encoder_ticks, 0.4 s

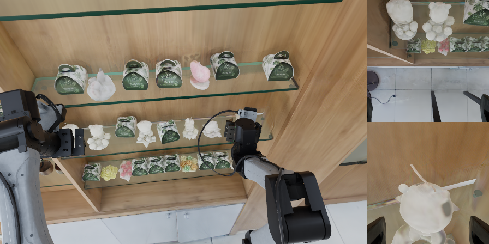R joints 0 85 36 27 17 6, 421 -279 46, 89 -30 -35, -31 -95 2, 74. L joints 14 76 97 -82 5 11, 278 282 203, 50 2 -87, 3 -100 -1, 98. Camera -118 1 761, 62 -7 -78, -11 -99 0
2050,3011,2459,2354,2246,2115,74,2205,2916,3155,1118,2109,2174,98

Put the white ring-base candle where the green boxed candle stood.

2038,3062,2505,2381,2233,2111,73,2205,2916,3155,1118,2109,2174,98
